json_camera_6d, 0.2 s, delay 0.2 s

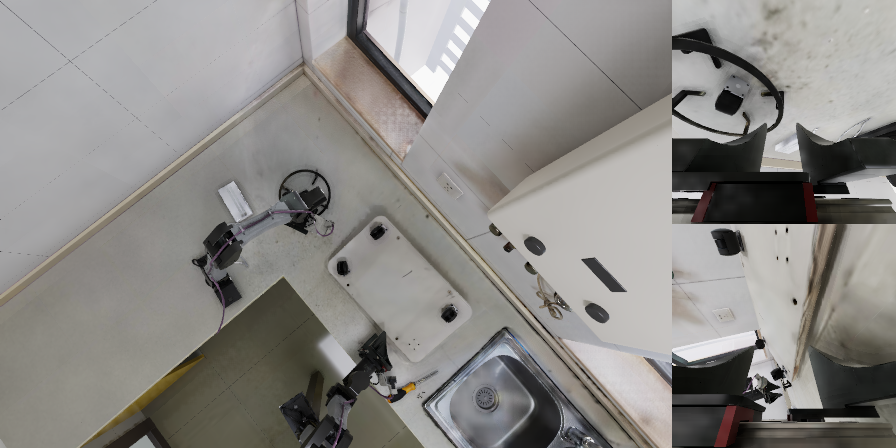R 153 395 1373, 70 -58 41, -23 36 90, 87. L -159 -32 1433, -1 16 99, -42 89 -15, 47. Camera 1491, 0 -16 -99
{"right": {"position": [0.153, 0.395, 1.373], "rotation": [0.672, 0.731, -0.117, -0.232, 0.358, 0.904], "gripper": 0.087}, "left": {"position": [-0.159, -0.032, 1.433], "rotation": [0.907, 0.417, -0.058, -0.421, 0.894, -0.150], "gripper": 0.047}}

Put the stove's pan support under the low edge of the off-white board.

{"right": {"position": [0.159, 0.392, 1.382], "rotation": [0.672, 0.731, -0.117, -0.227, 0.353, 0.908], "gripper": 0.087}, "left": {"position": [-0.157, -0.030, 1.447], "rotation": [0.907, 0.417, -0.059, -0.421, 0.895, -0.148], "gripper": 0.046}}
